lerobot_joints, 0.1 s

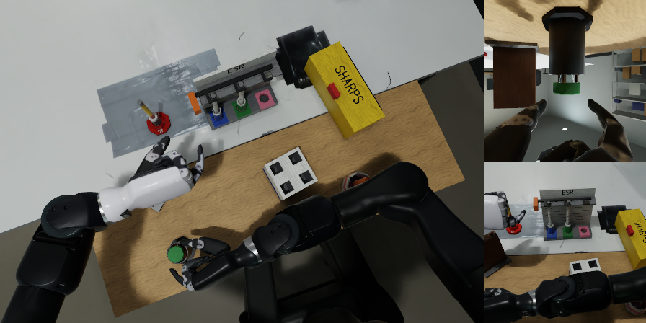R joints -64 -3 81 4 -104 -4 -9, 296 270 105, 59 73 -34, -78 63 -1, 51, tips 4 90 179, 5 158 194, -8 97 125, -27 96 127, -46 99 126. L joints -83 64 -97 13 86 13 63, 487 185 245, 71 -43 -56, -51 -86 0, 51, tips 37 89 158, 40 161 168, 38 104 105, 57 107 99, 74 111 95. Camera 339 122 841, 15 -5 -99, -30 -95 0
{"right_j1.pos": -64.4, "right_j2.pos": -3.3, "right_j3.pos": 81.5, "right_j4.pos": 3.8, "right_j5.pos": -103.9, "right_j6.pos": -3.6, "right_j7.pos": -8.8, "right_grip.pos": 54, "right_thumb_x.pos": 3.9, "right_thumb_y.pos": 89.8, "right_thumb_z.pos": 179.0, "right_index_x.pos": 4.9, "right_index_y.pos": 157.5, "right_index_z.pos": 193.6, "right_middle_x.pos": -7.5, "right_middle_y.pos": 96.6, "right_middle_z.pos": 125.3, "right_ring_x.pos": -27.0, "right_ring_y.pos": 96.3, "right_ring_z.pos": 126.9, "right_little_x.pos": -46.3, "right_little_y.pos": 98.7, "right_little_z.pos": 125.7, "left_j1.pos": -82.5, "left_j2.pos": 64.2, "left_j3.pos": -96.6, "left_j4.pos": 12.6, "left_j5.pos": 86.1, "left_j6.pos": 12.5, "left_j7.pos": 62.5, "left_grip.pos": 54, "left_thumb_x.pos": 36.8, "left_thumb_y.pos": 88.7, "left_thumb_z.pos": 158.2, "left_index_x.pos": 39.6, "left_index_y.pos": 161.1, "left_index_z.pos": 167.6, "left_middle_x.pos": 38.4, "left_middle_y.pos": 103.8, "left_middle_z.pos": 105.4, "left_ring_x.pos": 57.4, "left_ring_y.pos": 106.7, "left_ring_z.pos": 99.4, "left_little_x.pos": 73.6, "left_little_y.pos": 110.6, "left_little_z.pos": 94.5}

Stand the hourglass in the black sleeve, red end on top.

{"right_j1.pos": -64.0, "right_j2.pos": -3.1, "right_j3.pos": 81.8, "right_j4.pos": 4.8, "right_j5.pos": -104.2, "right_j6.pos": -2.9, "right_j7.pos": -9.9, "right_grip.pos": 61, "right_thumb_x.pos": 3.9, "right_thumb_y.pos": 90.4, "right_thumb_z.pos": 178.8, "right_index_x.pos": 4.9, "right_index_y.pos": 157.4, "right_index_z.pos": 193.6, "right_middle_x.pos": -7.5, "right_middle_y.pos": 96.6, "right_middle_z.pos": 125.3, "right_ring_x.pos": -27.0, "right_ring_y.pos": 96.3, "right_ring_z.pos": 126.9, "right_little_x.pos": -46.3, "right_little_y.pos": 98.7, "right_little_z.pos": 125.7, "left_j1.pos": -82.5, "left_j2.pos": 64.3, "left_j3.pos": -96.5, "left_j4.pos": 12.6, "left_j5.pos": 86.2, "left_j6.pos": 12.5, "left_j7.pos": 62.5, "left_grip.pos": 61, "left_thumb_x.pos": 36.8, "left_thumb_y.pos": 89.2, "left_thumb_z.pos": 158.1, "left_index_x.pos": 39.6, "left_index_y.pos": 160.5, "left_index_z.pos": 167.6, "left_middle_x.pos": 38.4, "left_middle_y.pos": 103.8, "left_middle_z.pos": 105.4, "left_ring_x.pos": 57.4, "left_ring_y.pos": 106.7, "left_ring_z.pos": 99.4, "left_little_x.pos": 73.6, "left_little_y.pos": 110.6, "left_little_z.pos": 94.5}
